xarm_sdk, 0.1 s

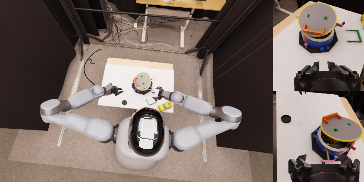R 404 -98 176, 33 52 -79, 94 -24 24, 86. L 398 203 161, 34 -54 -77, -85 -53 0, 23. Camera -1 42 1400, 31 2 -95, 10 -99 1
right.set_servo_cartesian([403.8, -98.1, 176.2, 162.8, -34.6, 85.9])
right.set_gripper_position(707)
left.set_servo_cartesian([398.4, 203.2, 160.7, 179.9, -39.8, -57.7])
left.set_gripper_position(192)

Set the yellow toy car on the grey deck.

right.set_servo_cartesian([399.5, -122.4, 177.8, 164.5, -33.6, 90.0])
right.set_gripper_position(709)
left.set_gripper_position(202)
